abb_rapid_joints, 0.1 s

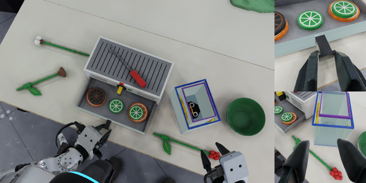R joints 1 -58 -39 -38 49 58 49, 242 -180 164, 58 64 -51, 74 -67 -1, 39. L joints 23 48 -29 -47 -29 19 33, 181 102 23, 84 -22 -50, -26 -97 0, 21. Camera 135 -28 827, 24 11 -96, 44 -90 0
T_ROB_R: MoveAbsJ [1.5,-58.2,-38.9,-38.2,49.5,58.4,49.2], vmax, fine, tool0;
T_ROB_R: g_MoveTo 39.2;
T_ROB_L: MoveAbsJ [22.8,47.7,-28.6,-47.4,-29.2,19.2,33.0], vmax, fine, tool0;
T_ROB_L: g_MoveTo 21.4;

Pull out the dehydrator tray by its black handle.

T_ROB_R: MoveAbsJ [1.1,-58.1,-38.5,-38.6,49.9,58.7,48.8], vmax, fine, tool0;
T_ROB_R: g_MoveTo 43.1;
T_ROB_L: g_MoveTo 17.9;
